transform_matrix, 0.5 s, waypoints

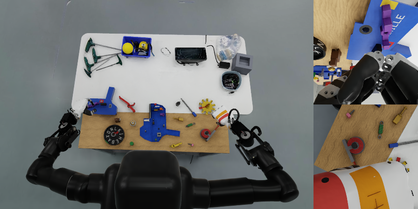R 348 -347 177, -11 21 -97, 88 48 1, 21, tips -40 129 184, -44 173 202, -46 125 145, -65 132 133, -87 137 128. L 414 366 106, 21 -60 -77, 96 28 4, 24, tips 36 107 196, 39 167 208, 41 119 149, 61 124 139, 84 127 136. Camera 79 -25 1306, 29 1 -96, 4 -100 0
right matrix: -0.471 0.876 -0.107 0.348 0.849 0.483 0.214 -0.347 0.239 0.010 -0.971 0.177; gripper: 0.021; thumb: -0.040 0.129 0.184; index: -0.044 0.173 0.202; middle: -0.046 0.125 0.145; ring: -0.065 0.132 0.133; little: -0.087 0.137 0.128
left matrix: -0.188 0.960 0.208 0.414 0.752 0.277 -0.598 0.366 -0.632 0.044 -0.774 0.106; gripper: 0.024; thumb: 0.036 0.107 0.196; index: 0.039 0.167 0.208; middle: 0.041 0.119 0.149; ring: 0.061 0.124 0.139; little: 0.084 0.127 0.136

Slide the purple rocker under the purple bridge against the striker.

right matrix: -0.492 0.864 -0.108 0.343 0.844 0.503 0.183 -0.366 0.212 -0.001 -0.977 0.185; gripper: 0.028; thumb: -0.040 0.130 0.183; index: -0.044 0.172 0.202
left matrix: -0.311 0.911 0.270 0.426 0.701 0.412 -0.582 0.427 -0.642 0.008 -0.767 0.108; gripper: 0.030
